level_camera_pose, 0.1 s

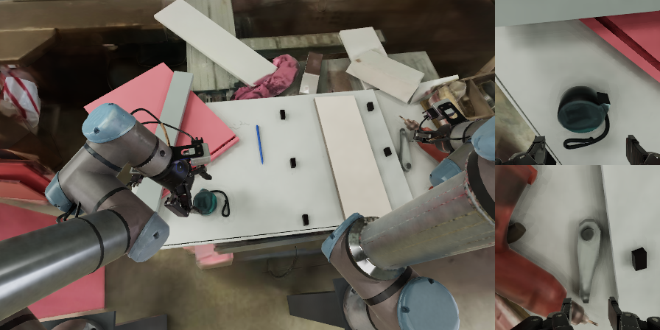R 562 683 433, 6 86 51, -99 0 12, 43. L -63 680 238, 50 86 -11, 22 0 98, 87. Camera 772, 6 90 43, 100 -7 0
R641671358506586551401500512043 L484670310550586489522500598087

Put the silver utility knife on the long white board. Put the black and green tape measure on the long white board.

R641672358506586551401500512043 L484670310550586489522500597087
